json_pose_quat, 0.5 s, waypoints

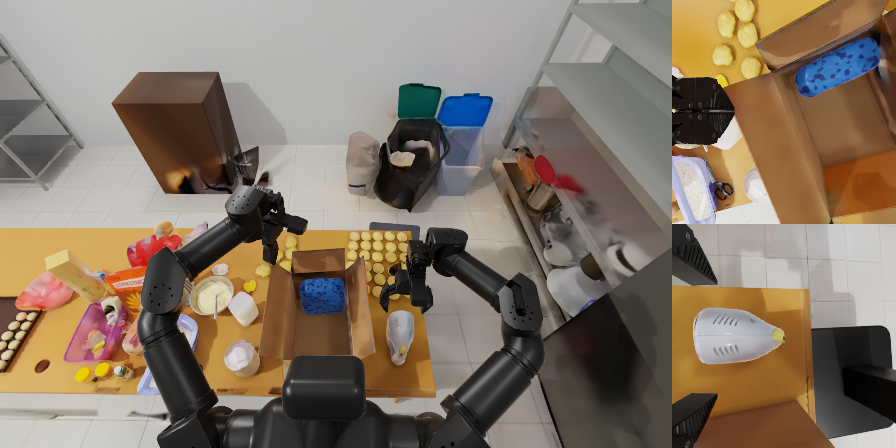R 373 -242 231, -26 0 -97, 3 100 -1, 108. L 492 193 360, -13 11 -99, -93 33 16, 0. Camera -65 -40 1228, 63 2 -77, 2 -100 -1
{"right": {"position": [0.373, -0.242, 0.231], "rotation": [0.131, -0.018, -0.991, 0.003], "gripper": 0.108}, "left": {"position": [0.492, 0.193, 0.360], "rotation": [0.020, 0.574, -0.815, -0.083], "gripper": 0.000}}

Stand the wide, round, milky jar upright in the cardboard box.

{"right": {"position": [0.373, -0.242, 0.229], "rotation": [0.134, -0.018, -0.991, 0.004]}, "left": {"position": [0.450, 0.283, 0.330], "rotation": [0.045, 0.441, -0.894, -0.066], "gripper": 0.015}}
